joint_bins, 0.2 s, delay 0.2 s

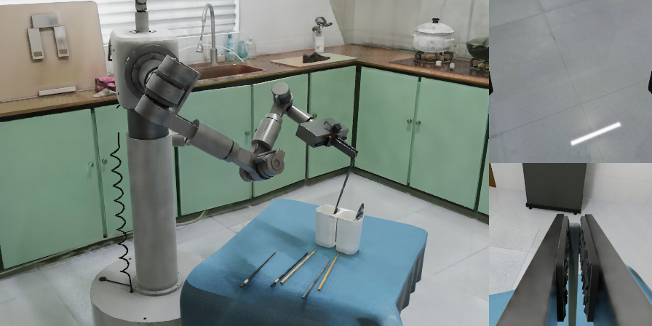R joints 147 -94 -125 -79 -54 117 54, 581 -401 348, 40 -87 -30, -90 -43 6, 5. L joints -81 -89 104 -96 19 41 -21, 565 427 -18, 75 2 -66, -1 -100 -4, 94. Torso joints 86. Base. Camera -251 -1910 930, 28 90 -34, 95 -30 0

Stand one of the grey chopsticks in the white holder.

126 128 132 128 125 125 127 0 128 128 128 128 128 128 128 254 128 128 128 128
